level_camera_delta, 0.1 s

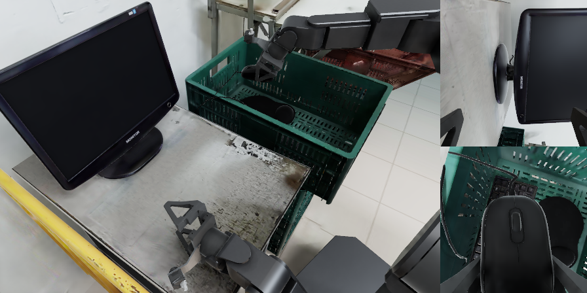R 129 517 776, -36 91 22, 33 -9 94, 57. L -96 564 290, -80 17 58, -14 -99 10, 99. Camera 677, 0 75 67, 100 0 0

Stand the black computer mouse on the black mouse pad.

R517518522500502499495 L500500500500500500501
